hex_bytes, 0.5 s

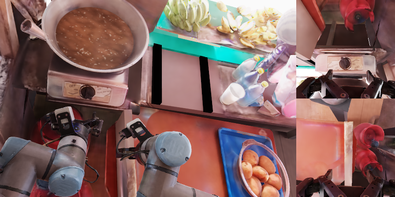R 217 821 227, -2 98 21, -100 0 -8, 87. L 26 839 361, 6 54 84, -100 0 7, 88. Camera 1065, 27 85 45, 95 -30 0

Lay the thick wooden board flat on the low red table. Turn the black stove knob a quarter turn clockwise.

7F67FA7FD800800800013800800800800800800000
